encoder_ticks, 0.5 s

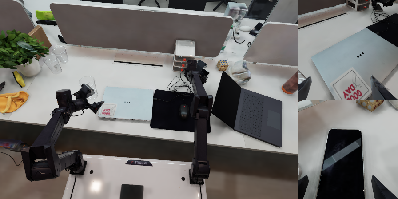R joints 2 152 136 -28 31 28, 664 -358 39, 61 -48 -62, -62 -79 0, 86. L joints 13 63 36 -8 45 26, 329 252 162, 71 -55 -44, -61 -80 2, 86. Camera -184 -49 947, 56 2 -83, 7 -100 3
2069,3782,3597,1725,2402,2365,86,2194,2768,2462,1956,2558,2341,86

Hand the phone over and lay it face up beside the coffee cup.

2076,3832,3653,1685,2426,2397,86,2194,2768,2462,1956,2558,2341,86
